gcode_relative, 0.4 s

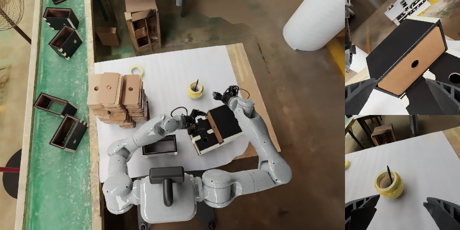R 523 -335 239, 70 22 -67, 5 -96 -27, 70. L 349 -223 231, 12 -85 -51, -81 22 -55, 76. Camera 46 -18 1278, 32 -2 -95, -5 -100 0

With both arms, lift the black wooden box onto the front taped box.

T1 G91 G1 X-51.6 Y-35.3 Z1.9 A3.3 B0.1 C7.4 S76.2
T2 G91 G1 X-0.8 Y-27.7 Z2.5 A3.0 B-5.0 C-4.2 S77.1
